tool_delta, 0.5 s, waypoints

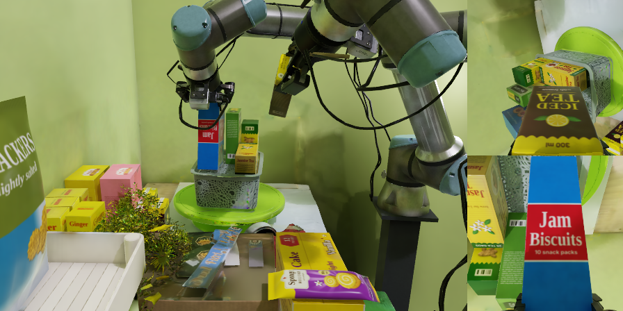R -61 161 1030, 6 61 79, -100 0 8, 51. L 97 64 779, -30 53 79, -21 77 -60, 59. Camera 503, 0 28 96, 100 -1 0

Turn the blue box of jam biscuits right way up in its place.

R384495487484547503499 L500500500500500500499
